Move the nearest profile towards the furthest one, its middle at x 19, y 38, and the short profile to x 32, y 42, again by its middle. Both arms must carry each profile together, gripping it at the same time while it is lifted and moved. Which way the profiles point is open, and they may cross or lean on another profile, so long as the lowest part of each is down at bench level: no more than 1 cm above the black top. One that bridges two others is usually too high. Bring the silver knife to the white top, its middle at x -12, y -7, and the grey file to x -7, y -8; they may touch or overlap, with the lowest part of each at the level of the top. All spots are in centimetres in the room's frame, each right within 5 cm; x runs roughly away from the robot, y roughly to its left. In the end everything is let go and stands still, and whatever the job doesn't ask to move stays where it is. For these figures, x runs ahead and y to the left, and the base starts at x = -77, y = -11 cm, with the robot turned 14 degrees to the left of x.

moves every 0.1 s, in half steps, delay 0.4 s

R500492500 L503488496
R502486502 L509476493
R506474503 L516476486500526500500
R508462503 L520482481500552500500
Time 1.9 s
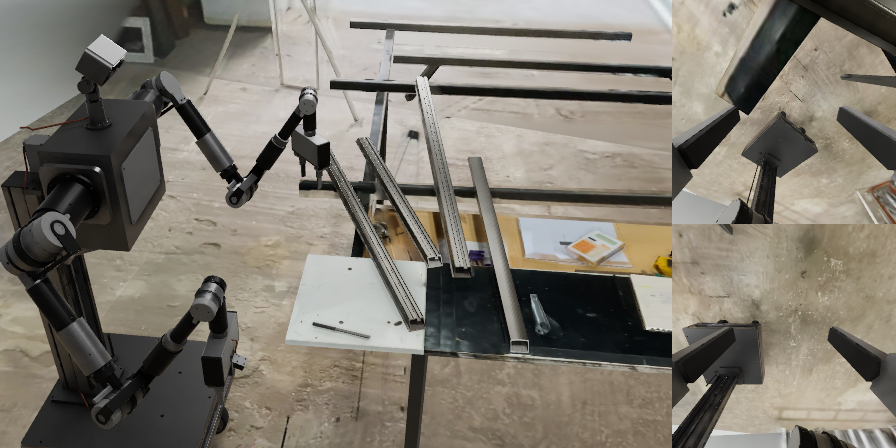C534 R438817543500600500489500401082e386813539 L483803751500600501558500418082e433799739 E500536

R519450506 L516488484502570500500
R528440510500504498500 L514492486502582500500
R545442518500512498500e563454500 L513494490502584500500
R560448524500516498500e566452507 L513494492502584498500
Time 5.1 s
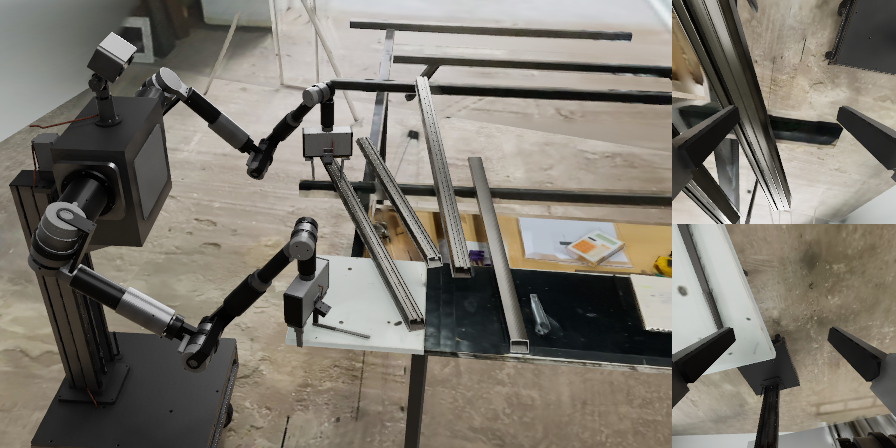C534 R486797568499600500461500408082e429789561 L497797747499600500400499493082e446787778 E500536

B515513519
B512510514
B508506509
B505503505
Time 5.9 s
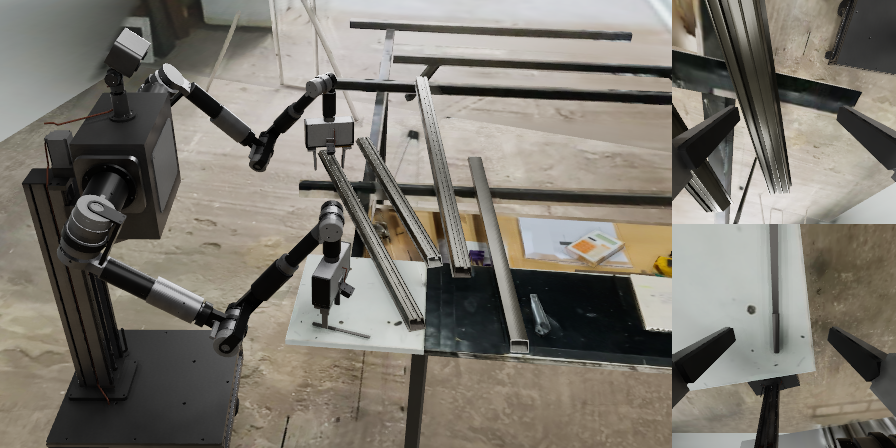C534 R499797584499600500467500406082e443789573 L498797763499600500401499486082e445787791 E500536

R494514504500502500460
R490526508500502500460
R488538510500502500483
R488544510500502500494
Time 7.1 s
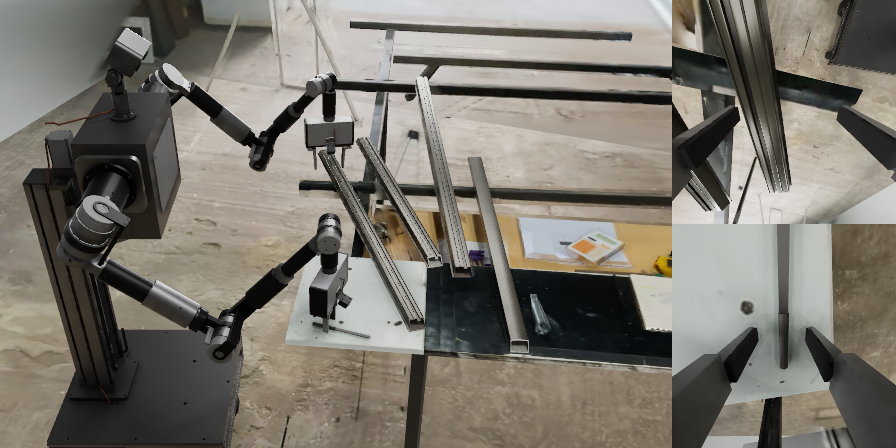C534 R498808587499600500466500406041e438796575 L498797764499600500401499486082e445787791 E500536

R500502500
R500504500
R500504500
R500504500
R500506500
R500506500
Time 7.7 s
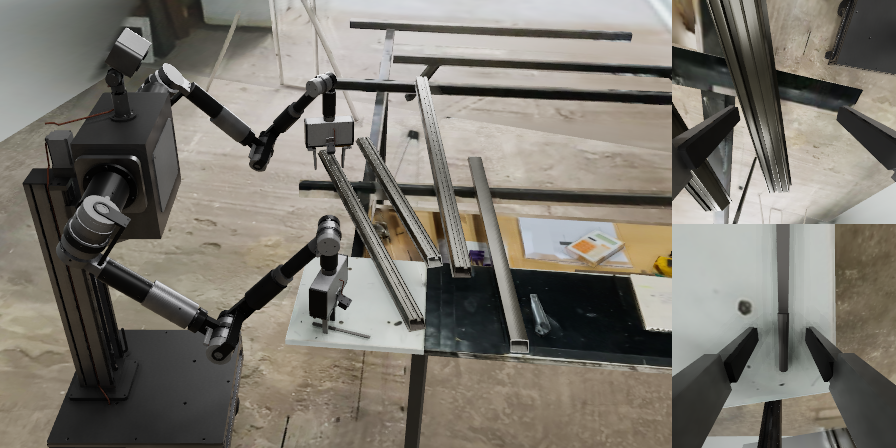C534 R498809587499600500466500406041e437797575 L498797764499600500401499486082e445787791 E500536

R500504500
R500504500
R500506500
R500506500
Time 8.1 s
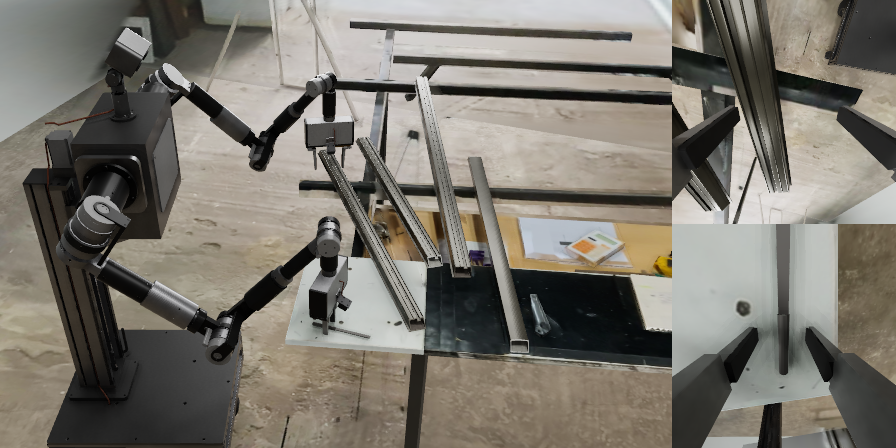C534 R498810587499600500466500406041e437797575 L498797764499600500401499486082e445787791 E500536

R500504500
R500504500
R500500500
hold
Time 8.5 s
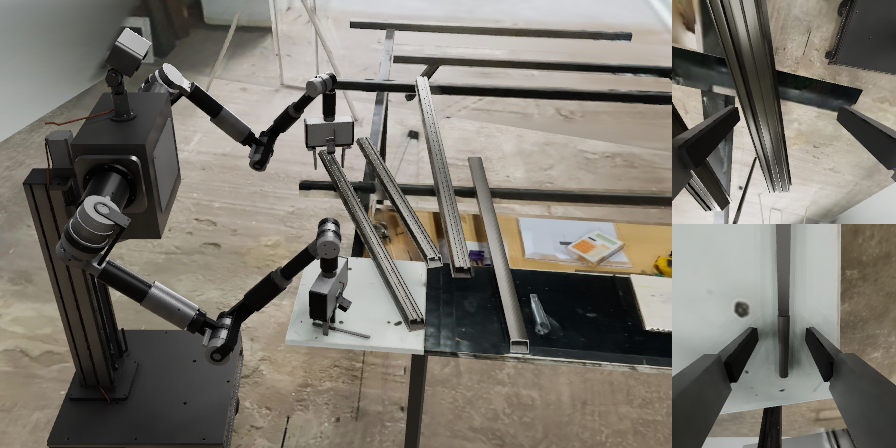C534 R498811587500600500466500406041e436798575 L498797764499600500401499486082e445787791 E500536

hold
R500498500
R498496500
hold
R500498500500500500460
R500498500500500500460
R500498500500500500485
R500500500500500500492
R500500500500500500492
R500498500500500500492
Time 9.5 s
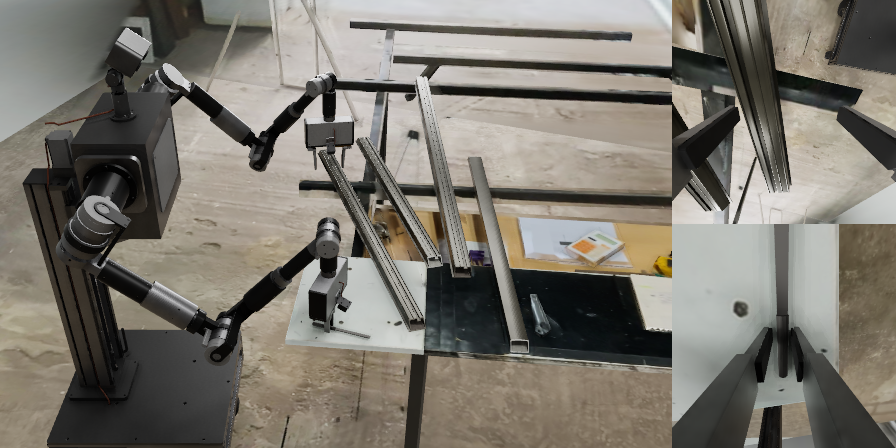C534 R498811587500600500466499406012e436798575 L498797764499600500401499486082e445787791 E500536

R500486500
R502474504
R504472510500472500492
R504474516500446500492
R504482520500430500492
R506490520500420498492
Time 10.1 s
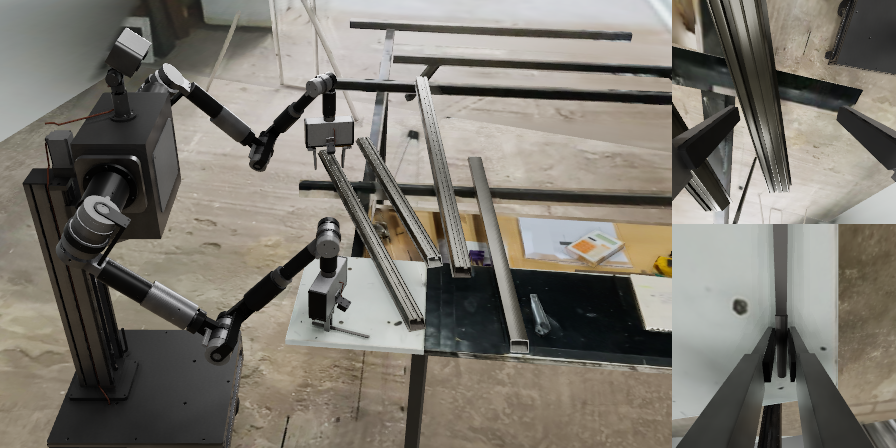C534 R498810587499600500466499406009e437798575 L498797764499600500401499486082e445787791 E500536

R506496518500418498492
R504498516498418500492
R504500516498418500492
R506502516500418500492
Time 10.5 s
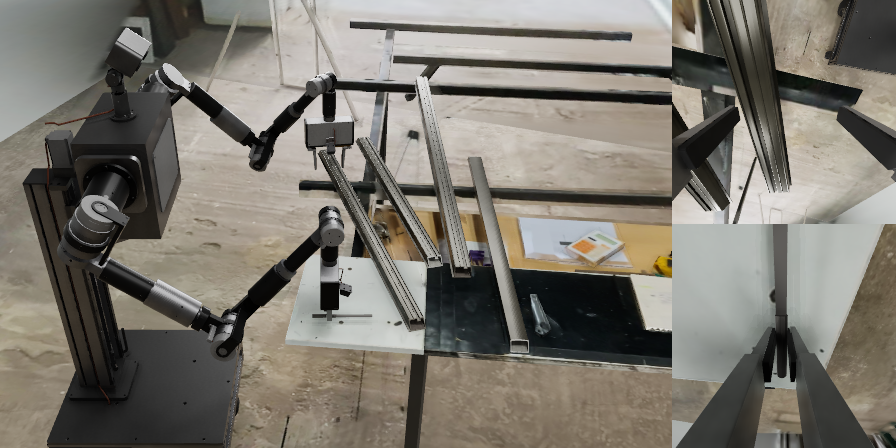C534 R498805592499600500509500400009e440794572 L498797764499600500401499486082e445787791 E500536

R504504516500428500492
R504506514498440500492e504496498
R504510512498456500492e500502506
R502514510500468500492
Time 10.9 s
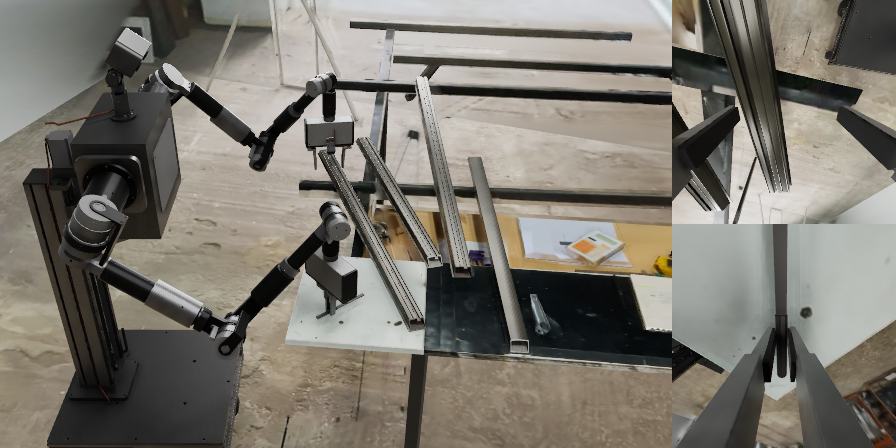C534 R499805597499600500567501426009e442791567 L498797764499600500401499486082e445787791 E500536

R500518508500482500492
R500520504500494500492
R500516502
R500512502
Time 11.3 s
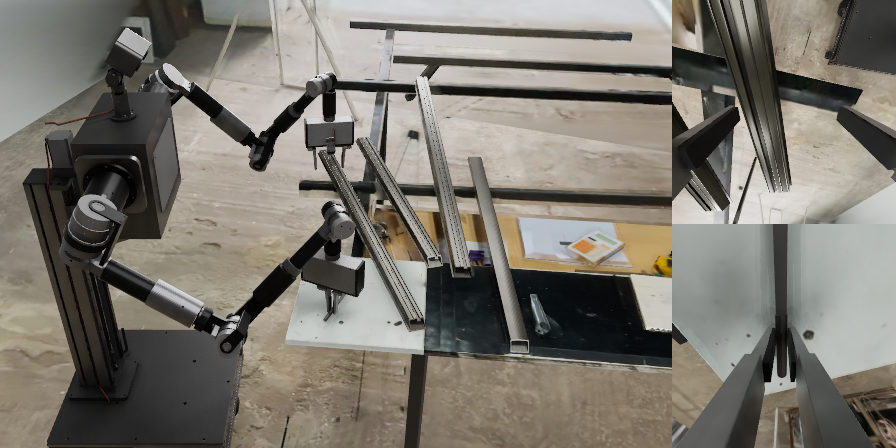C534 R500807599500600500591500459009e443790566 L498797764499600500401499486082e445787791 E500536

R500506500e496506512
Re498504510
hold
hold
